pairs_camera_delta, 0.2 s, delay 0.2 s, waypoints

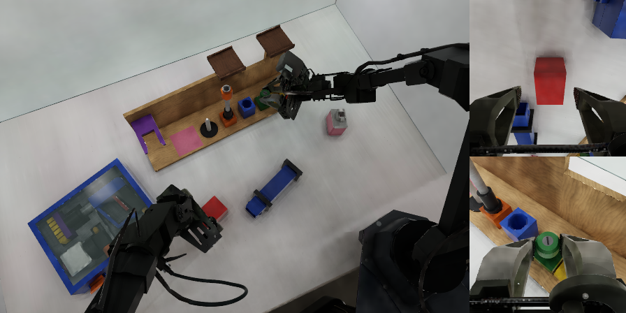R 82 -167 814, -74 -6 67, 38 -86 34, 27. L -73 138 679, 17 21 96, -69 -67 27, 67. Camera 763, -1 -35 -94

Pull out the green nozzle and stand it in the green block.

R: position x=+0 y=+2 z=+10 rotation rx=-0.3 ry=-0.7 rz=+0.2 grip=-27 | L: position x=+0 y=+0 z=-1 rotation rx=+0.1 ry=+0.0 rz=-0.1
